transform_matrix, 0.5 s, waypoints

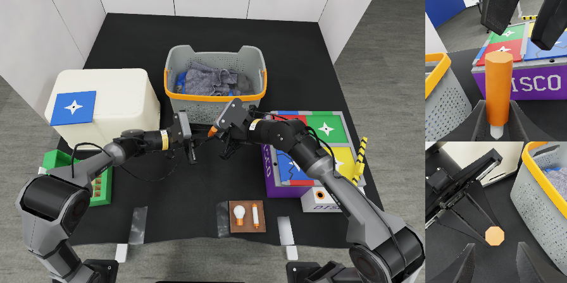R 361 -42 284, 47 58 -67, 85 -51 16, 35. L 385 -9 223, 32 -92 -25, -93 -24 -29, 17. Camera -4 -7 857, 50 -2 -87, 1 -100 2
right matrix: 0.250 0.849 0.466 0.361 0.643 -0.505 0.575 -0.042 0.723 0.156 -0.673 0.284; gripper: 0.035
left matrix: -0.209 -0.925 0.316 0.385 -0.323 -0.240 -0.916 -0.009 0.923 -0.293 -0.249 0.223; gripper: 0.017

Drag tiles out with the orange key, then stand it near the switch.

right matrix: 0.258 0.845 0.468 0.377 0.639 -0.513 0.574 -0.021 0.725 0.151 -0.672 0.256; gripper: 0.036
left gripper: 0.003
